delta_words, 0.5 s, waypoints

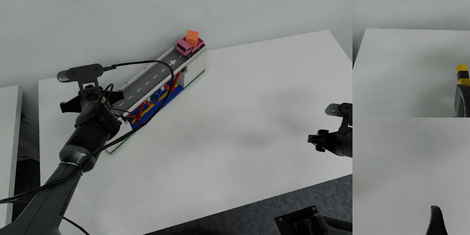R 405 615 220, 7 91 40, 99 0 -17, 44. L -226 545 331, -37 63 69, 92 16 35, 7. Camera 740, 0 90 43, 100 0 0

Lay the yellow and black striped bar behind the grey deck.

R right 0 open 1 L right 38 down 9 near 11 tipaway 5 ccw 22 tipright 7 close 7
